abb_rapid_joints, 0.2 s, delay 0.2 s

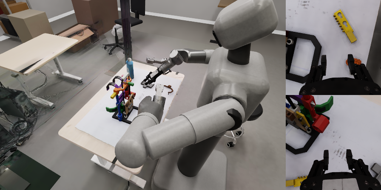R joints 9 56 -25 -121 57 47 -6, 443 -156 171, 63 44 -64, 58 -81 0, 32. L joints -84 46 118 -125 -69 30 13, 321 9 119, 30 -55 -78, -95 -28 -17, 38. Camera 95 614 844, 32 -65 -69, -90 -44 0
T_ROB_R: MoveAbsJ [9.2,55.5,-25.0,-120.9,57.3,46.6,-5.7], vmax, fine, tool0;
T_ROB_R: g_MoveTo 32.0;
T_ROB_L: MoveAbsJ [-84.2,45.8,117.7,-124.8,-69.0,30.0,13.4], vmax, fine, tool0;
T_ROB_L: g_MoveTo 38.5;

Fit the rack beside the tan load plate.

T_ROB_R: g_MoveTo 33.2;
T_ROB_L: MoveAbsJ [-71.0,42.5,116.0,-125.2,-75.0,23.0,31.8], vmax, fine, tool0;
T_ROB_L: g_MoveTo 38.8;
